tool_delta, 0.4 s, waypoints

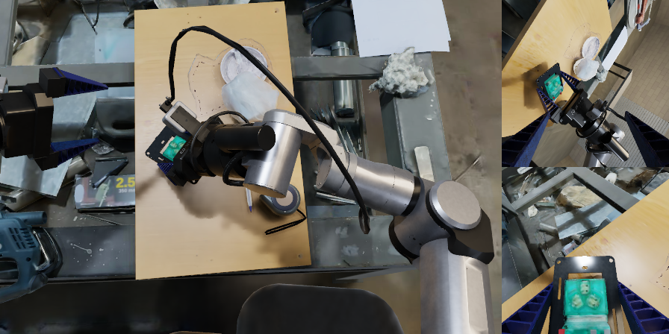R -149 869 279, -70 66 27, 50 20 84, 81. L -245 702 283, 71 58 39, 30 -76 57, 102. Camera 928, 0 96 27, 100 0 0

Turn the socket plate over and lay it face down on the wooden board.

R469497536493494476484 L500500500500500500501
